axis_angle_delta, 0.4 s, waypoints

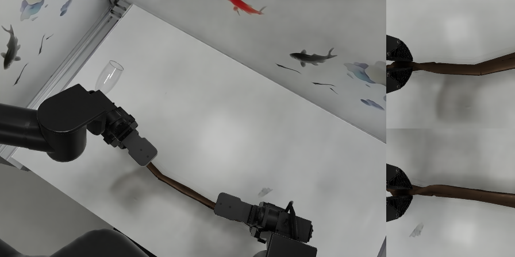R 241 -142 130, -1 0 -100, 98 22 -1, 9. L 244 268 139, 0 0 -100, -98 21 0, 9. Camera 171 10 963, 23 14 -96, 53 -85 0

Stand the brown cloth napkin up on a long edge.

right position: 5.6 1.2 0.2; rotation: -0.01 -0.05 1.00 17.1; gripper: 0.0
left position: 5.2 -1.4 -0.1; rotation: 0.00 0.02 -1.00 17.1; gripper: 0.0
